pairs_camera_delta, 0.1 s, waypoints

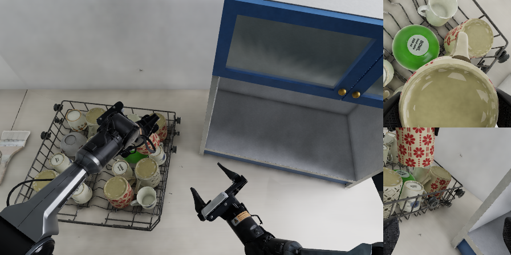R 46 149 701, -53 -61 58, 73 -68 -5, 100. L -157 28 735, -3 10 99, 75 -66 9, 80. Camera 871, 4 -52 -85

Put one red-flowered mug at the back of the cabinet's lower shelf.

R: position x=+0 y=+0 z=+1 rotation rx=-0.3 ry=+0.2 rz=+0.0 | L: position x=+74 y=+9 z=-17 rotation rx=+2.2 ry=+6.3 rz=-3.4 grip=-15
